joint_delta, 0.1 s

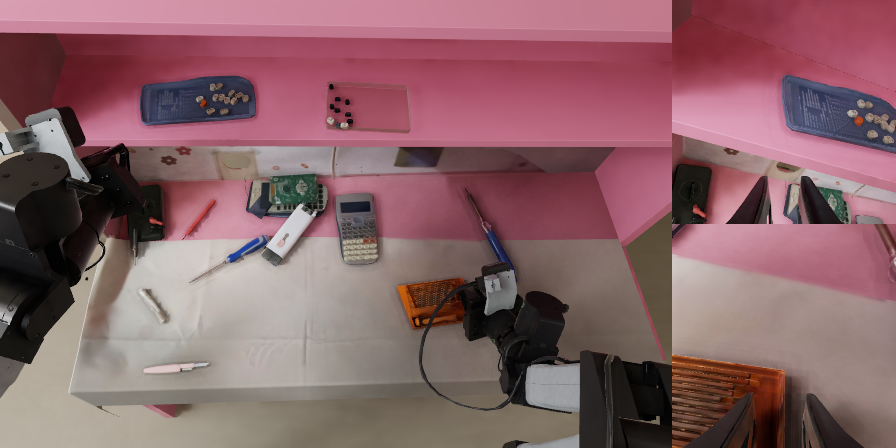R joints -11 90 11 45 -23 -14, 324 -308 23, 83 23 -51, 27 -96 -1, 26. L joints -18 68 73 -24 -16 -27, 378 232 362, 95 -3 -32, 9 -94 34, 16. Camera 2 -6 858, 49 -6 -87, -4 -100 5

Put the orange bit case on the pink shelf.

R499532495531495497501 L500501504503501500501
